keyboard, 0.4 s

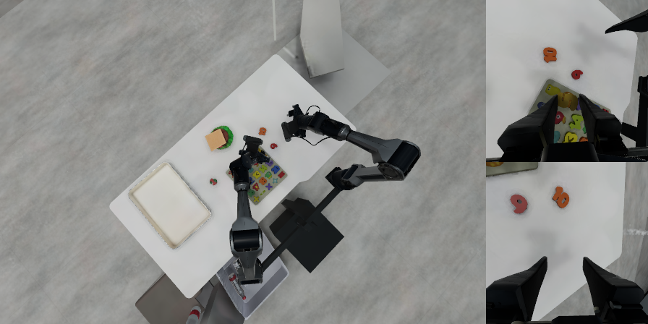R 226 835 290, -19 92 34, -32 -38 86, 59. L 79 865 150, 41 83 38, 90 -31 -30, 36. Camera 943, 0 99 12, 100 0 0

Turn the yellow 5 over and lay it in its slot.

R> d12 f1 s26 k11 e10 l4 L> a11 f26 w12 i5 e10 j10 x5
